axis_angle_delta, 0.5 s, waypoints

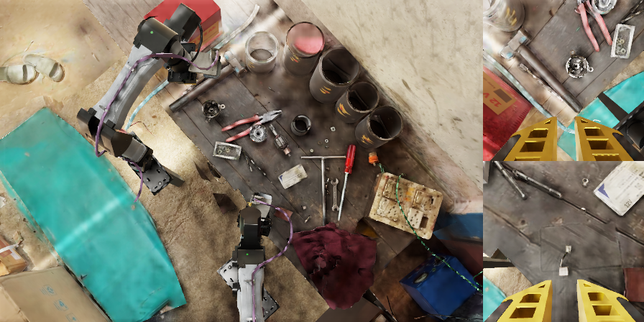R 187 -88 30, 52 34 -78, 56 -83 0, 17. L 280 298 243, 17 -19 -97, -72 -69 1, 11. Camera 133 -74 1301, 8 10 -99, 76 -65 0

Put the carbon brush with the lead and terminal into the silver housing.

right position: 0.9 0.8 -1.4; rotation: 0.45 -0.41 -0.79 0.6; gripper: 1.6
left gripper: 1.0
